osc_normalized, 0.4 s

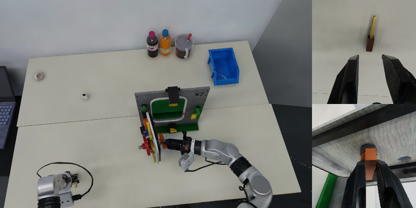R 325 -14 184, 26 94 -20, 39 8 92, 11. L 253 363 60, 26 1 -97, -11 99 -2, 28. Camera 79 22 1017, 44 -2 -90, -8 -100 -2

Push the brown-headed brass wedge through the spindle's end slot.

[0.000, 0.000, 0.000, 0.000, 0.000, 0.000, 1.00, 0.002, -0.001, 0.001, 0.003, -0.010, -0.006, 0.35]
